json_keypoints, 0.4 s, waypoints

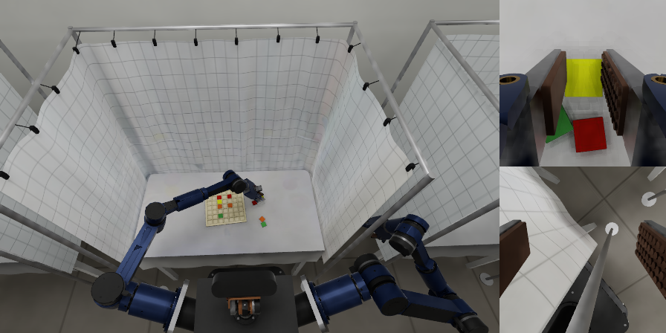R 234 -501 303, 28 1 -96, -64 -74 -20, 63. L 532 -100 46, 10 -50 -86, -98 -20 0, 22. Camera -118 -6 1337, 55 -2 -83, -4 -100 0
{"right": {"points": [199.8, -502.4, 417.8, 260.5, -470.6, 310.9, 207.3, -532.0, 294.5]}, "left": {"points": [519.6, -40.6, 149.7, 511.1, -104.2, 46.2, 552.0, -95.8, 46.1]}}

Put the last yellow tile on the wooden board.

{"right": {"points": [199.8, -502.3, 417.8, 260.7, -470.1, 311.0, 207.1, -532.0, 294.5]}, "left": {"points": [509.8, -31.3, 157.9, 505.1, -89.6, 51.9, 535.4, -81.1, 50.6]}}
